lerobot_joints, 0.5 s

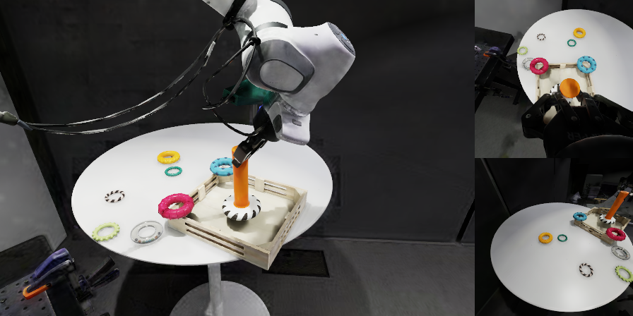R joints -10 30 -10 -97 37 104 43, 602 -60 204, -10 57 -82, 98 21 2, 39. Camera 184 -484 528, 61 64 -48, 72 -69 -1
{"j1.pos": -9.5, "j2.pos": 30.2, "j3.pos": -9.6, "j4.pos": -97.1, "j5.pos": 36.9, "j6.pos": 104.3, "j7.pos": 43.4, "grip.pos": 44}

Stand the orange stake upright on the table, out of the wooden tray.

{"j1.pos": -4.8, "j2.pos": 20.7, "j3.pos": -8.6, "j4.pos": -103.3, "j5.pos": 36.0, "j6.pos": 103.8, "j7.pos": 50.9, "grip.pos": 0}
